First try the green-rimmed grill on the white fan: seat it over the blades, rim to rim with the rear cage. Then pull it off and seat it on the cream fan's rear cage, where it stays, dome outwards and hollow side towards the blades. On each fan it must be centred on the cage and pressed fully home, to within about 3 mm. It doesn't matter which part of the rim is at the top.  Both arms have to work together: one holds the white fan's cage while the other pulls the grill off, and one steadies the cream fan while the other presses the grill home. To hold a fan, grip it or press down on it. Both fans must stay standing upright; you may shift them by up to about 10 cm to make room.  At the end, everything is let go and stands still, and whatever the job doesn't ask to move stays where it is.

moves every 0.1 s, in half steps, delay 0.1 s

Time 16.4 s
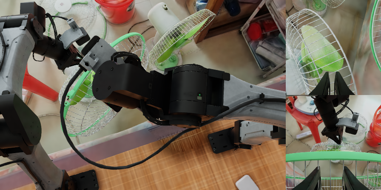C576 R477618297438562549559495581029 L452675327553584505553472420009

R472480527526506501490
R474482525526506501490
R474484525527506499490
R477486524525506499490
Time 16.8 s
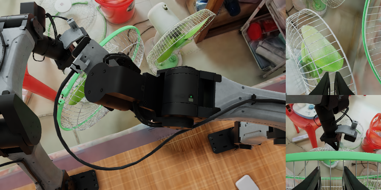C576 R474616298438558552558489581029 L452675327553584505553472420009

R481488523520506500490
R487488522516508501490
R490488520514508501490
R492490521514508501490
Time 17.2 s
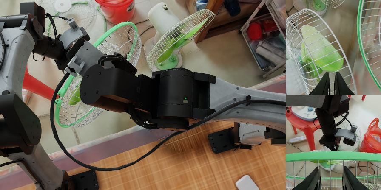C576 R473615299437556554557486581029 L452675327553584505553472420009

R492492519514508501490
R494496517510508500490
R495498513508506500490
R498500508
